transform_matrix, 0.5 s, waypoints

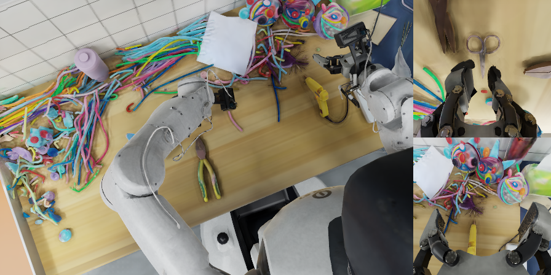R 459 -244 227, 82 12 -56, 15 -99 2, 120. L 429 164 25, 1 0 -100, -99 14 -1, 19. Camera 229 192 1218, 10 -3 -99, -31 -95 0
right matrix: 0.550 0.151 0.822 0.459 0.098 -0.988 0.116 -0.244 0.829 0.017 -0.558 0.227; gripper: 0.120
left matrix: -0.136 -0.991 0.009 0.429 -0.991 0.136 0.003 0.164 -0.004 -0.008 -1.000 0.025; gripper: 0.019

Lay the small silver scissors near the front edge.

left matrix: -0.139 -0.990 0.002 0.426 -0.990 0.139 0.003 0.162 -0.003 -0.001 -1.000 0.012; gripper: 0.016
